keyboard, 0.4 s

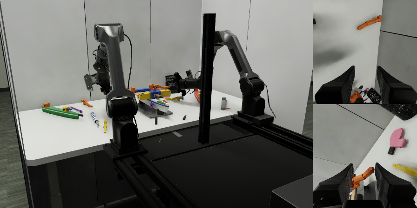R 74 353 1520, -78 16 61, 36 91 22, 40. L -266 338 1366, -11 70 71, -33 -70 64, 41. Camera 453, 0 29 96, 100 1 0

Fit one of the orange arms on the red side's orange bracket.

L> a32 f22 w6 k7 e8 j28
